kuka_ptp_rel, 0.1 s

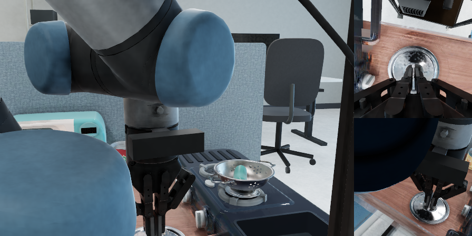R joints -234 -114 157 -133 -90 116, 235 -98 33, 0 -1 -100, -17 99 -1, 4. Camera -211 -50 287, 96 -18 -20, -18 -98 0

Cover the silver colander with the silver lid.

PTP_REL {A1 -0.04, A2 -2.00, A3 -1.56, A4 3.70, A5 0.02, A6 -2.61}
GRIP(0.3)
